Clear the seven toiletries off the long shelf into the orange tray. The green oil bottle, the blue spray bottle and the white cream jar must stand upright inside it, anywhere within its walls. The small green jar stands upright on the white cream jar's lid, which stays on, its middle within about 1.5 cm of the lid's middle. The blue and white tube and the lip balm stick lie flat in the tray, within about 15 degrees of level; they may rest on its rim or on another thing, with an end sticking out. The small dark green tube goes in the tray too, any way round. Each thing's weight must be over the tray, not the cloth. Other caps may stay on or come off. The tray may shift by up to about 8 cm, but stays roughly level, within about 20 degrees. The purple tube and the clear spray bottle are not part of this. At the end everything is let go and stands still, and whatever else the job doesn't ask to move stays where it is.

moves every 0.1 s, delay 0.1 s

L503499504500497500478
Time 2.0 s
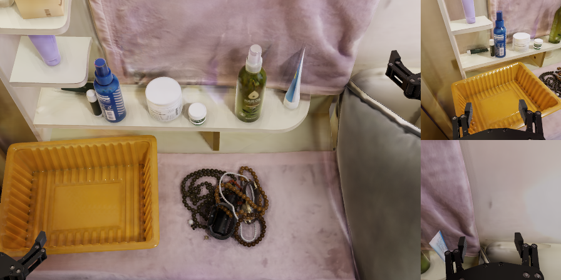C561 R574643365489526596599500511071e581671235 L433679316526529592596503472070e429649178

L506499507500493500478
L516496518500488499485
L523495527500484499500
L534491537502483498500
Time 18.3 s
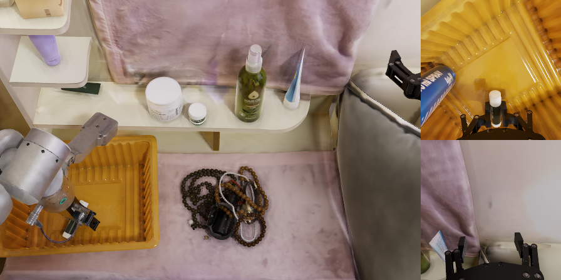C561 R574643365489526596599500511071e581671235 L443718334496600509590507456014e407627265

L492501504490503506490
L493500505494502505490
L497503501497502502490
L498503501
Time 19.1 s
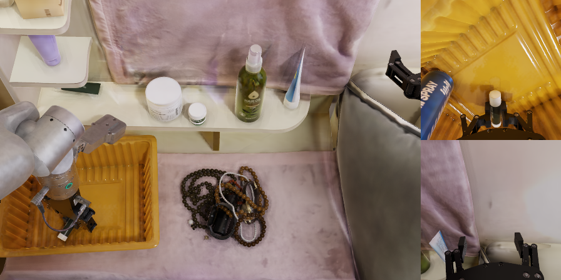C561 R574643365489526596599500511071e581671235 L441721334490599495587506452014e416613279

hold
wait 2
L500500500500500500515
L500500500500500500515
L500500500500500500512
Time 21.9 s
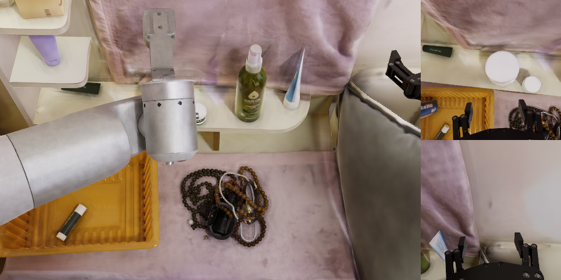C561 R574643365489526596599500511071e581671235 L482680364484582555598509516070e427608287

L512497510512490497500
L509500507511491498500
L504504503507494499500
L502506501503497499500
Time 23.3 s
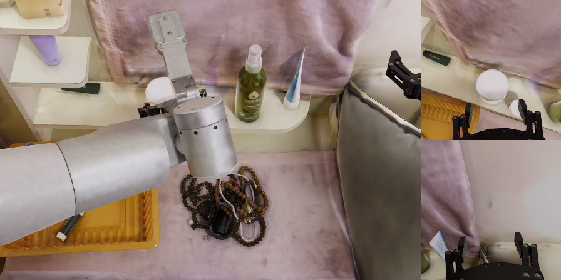C561 R574643365489526596599500511071e581671235 L486680371477571567595499533070e435611290

L493520515
L493519516
L494518515
L496512509
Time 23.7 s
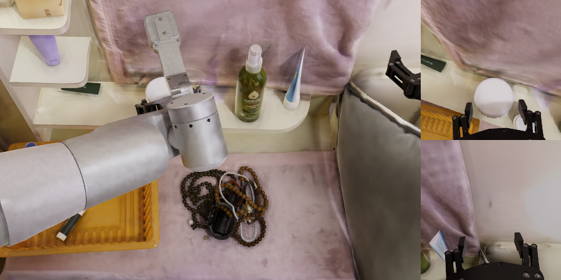C561 R574643365489526596599500511071e581671235 L483688377477571567595499533070e437615290

L496510507
L496510509
L496509507
L498505502500499501460
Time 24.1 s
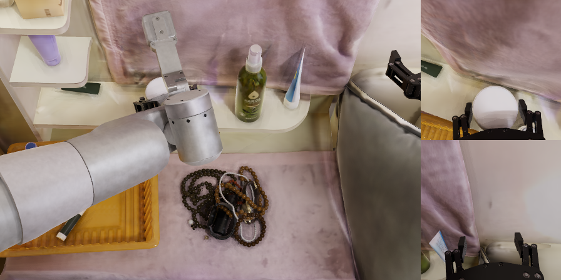C561 R574643365489526596599500511071e581671235 L482692381477571567594500533070e440617290

L500502500500500501460
L500501500500500500460
L499501500500500500460
L499501499500500500460
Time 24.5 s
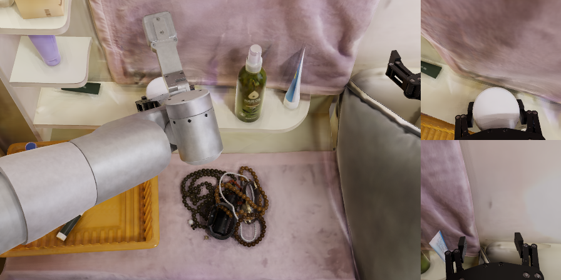C561 R574643365489526596599500511071e581671235 L482692381477571567594500533062e440617290

L499495499
L499489500
L500484501
L500482502
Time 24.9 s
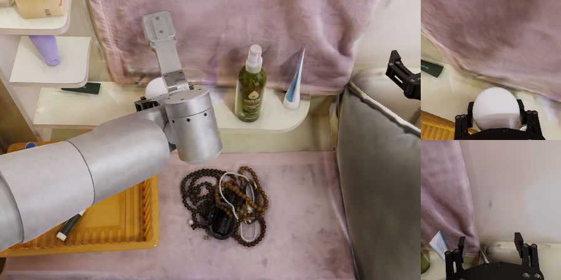C561 R574643365489526596599500511071e581671235 L482691381476571566594501533062e440616290

L500488502
L500494502
L500497501
L500497501
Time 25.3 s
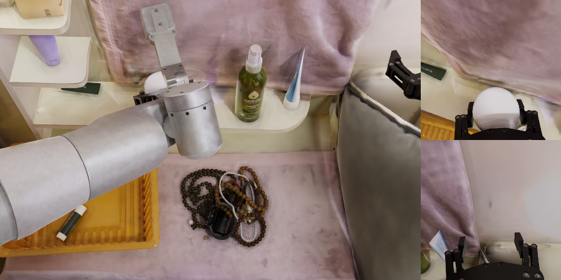C561 R574643365489526596599500511071e581671235 L482688381476571566594500533062e439615290

L500497501
L500497501
L500498501
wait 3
L499496498500503500490
L497493494500507500490
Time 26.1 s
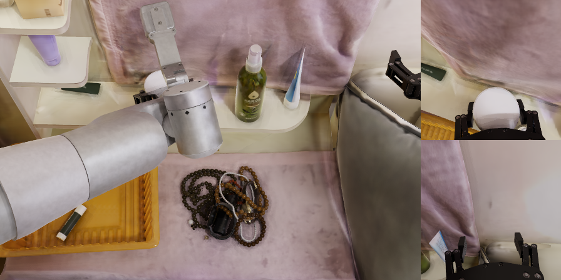C561 R574643365489526596599500511071e581671235 L482687381477571567595500532062e437614290

L488492485500513500490
L479493476500517500490
L470501466500518501490
L468508459500519501490
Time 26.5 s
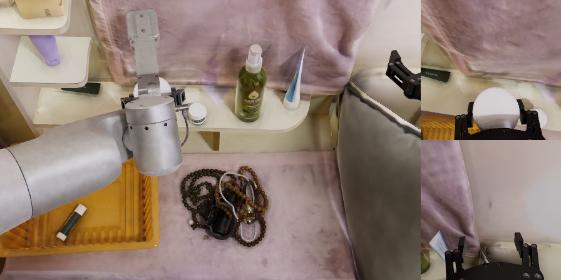C561 R574643365489526596599500511071e581671235 L477684374491570570599499513062e423610284

L469523456499519501490
L471531458499519500490e458506458
L476542464498519500490e469511464
L478548470498518500490
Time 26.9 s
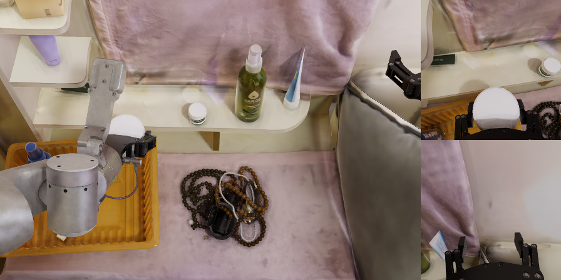C561 R574643365489526596599500511071e581671235 L467692359512569571599500484062e405609269

L484546481498518501490
L487543489498517501490
L492532497499516501490
L495525499499514501490
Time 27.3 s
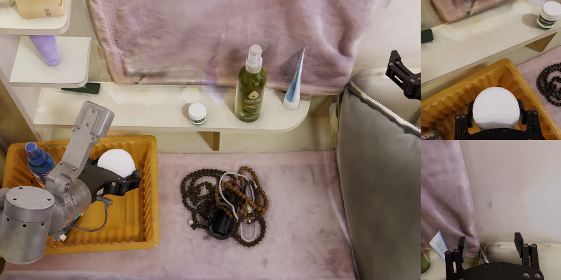C561 R574643365489526596599500511071e581671235 L462707353530570564591500458062e401612263

L497516501500508501490
L498513499500503501490e502509500
L500510498e501508499
L501507498
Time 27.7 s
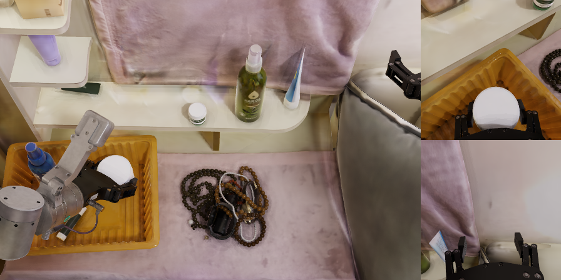C561 R574643365489526596599500511071e581671235 L461713353536570561586501449062e402614264

L501505499
L501505499
L501505499
L501505498
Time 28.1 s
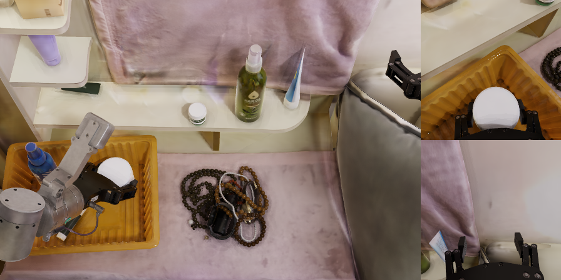C561 R574643365489526596599500511071e581671235 L461715353536571561586501449062e402616264

L501506498
L501506498
L501505498
L501504497
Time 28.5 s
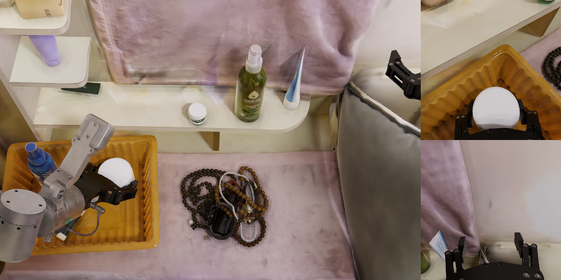C561 R574643365489526596599500511071e581671235 L461716353536570562586501449062e403616265

L501504497
L501504497
L501504497
L501504497
L501503497
L500503497
L500504497499500500514
L500503497499500500509
L500503497499500500508
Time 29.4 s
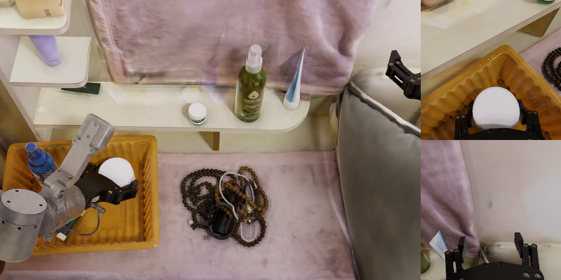C561 R574643365489526596599500511071e581671235 L461716353536570561586501449065e403616265

hold
hold
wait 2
L498490497
L496480493
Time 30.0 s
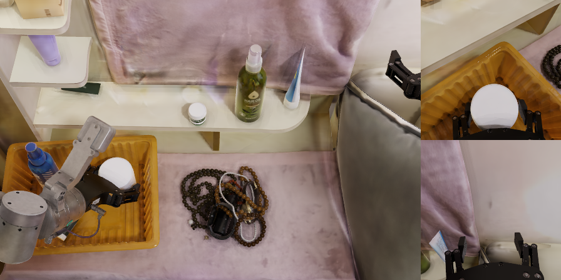C561 R574643365489526596599500511071e581671235 L461716352536571561586500449070e402616264

L494474495503494500500
L494473497506487500500
L497475500508484499500
L498477504508483499500
